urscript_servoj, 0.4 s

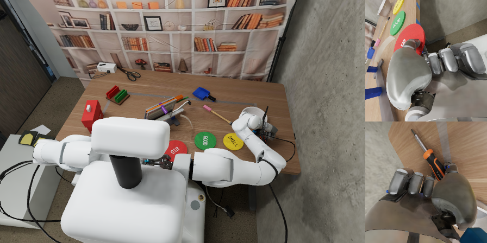R joints -34 -62 -46 -96 -52 -73 61, 450 -557 19, -40 -15 -91, -35 94 0, 34, tips -65 -144 231, -62 -189 232, -31 -148 132, -10 -150 128, 9 -157 121. L joints 32 66 89 -135 -102 -6 46, 279 -17 6, 22 -97 -7, -9 5 -99, 4, tips -52 163 212, -54 177 214, -28 156 122, -8 158 118, 12 163 109. Camera -287 -155 1106, 61 7 -79, 11 -99 0
servoj([-0.6006, -1.0810, -0.7993, -1.6760, -0.9070, -1.2698, 1.0645]) # right
rq_move(164) # right
set_thumb([-0.065, -0.144, 0.231]) # right
set_index([-0.062, -0.189, 0.232]) # right
set_middle([-0.031, -0.148, 0.132]) # right
set_ring([-0.010, -0.150, 0.128]) # right
set_little([0.009, -0.157, 0.121]) # right
servoj([0.5629, 1.1432, 1.5458, -2.3580, -1.7863, -0.1061, 0.8056]) # left
rq_move(245) # left
set_thumb([-0.052, 0.163, 0.212]) # left
set_index([-0.054, 0.177, 0.214]) # left
set_middle([-0.028, 0.156, 0.122]) # left
set_ring([-0.008, 0.158, 0.118]) # left
set_little([0.012, 0.163, 0.109]) # left

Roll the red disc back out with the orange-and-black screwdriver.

servoj([-0.5645, -1.1405, -0.8154, -1.7423, -0.9456, -1.2872, 1.1552]) # right
rq_move(255) # right
servoj([0.5311, 1.2030, 1.5248, -2.4797, -1.8234, -0.0991, 0.8676]) # left
rq_move(255) # left
